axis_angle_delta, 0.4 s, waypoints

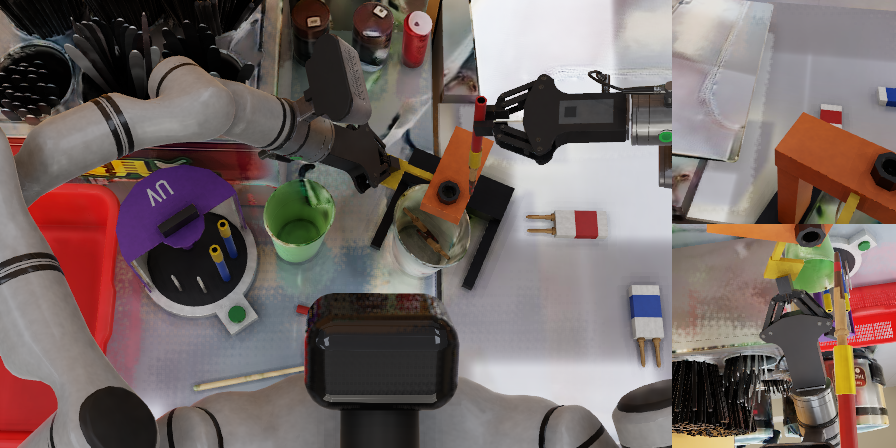R 327 -114 409, 12 95 -29, -99 15 7, 11. L 367 -32 201, 10 -64 -76, -99 -14 -1, 0. Camera -62 38 1220, 33 0 -95, -1 -100 0

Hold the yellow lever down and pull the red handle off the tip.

right position: 0.1 0.5 -1.5; rotation: 0.73 -0.69 -0.01 4.7; gripper: 0.0
left position: 0.0 0.0 0.0
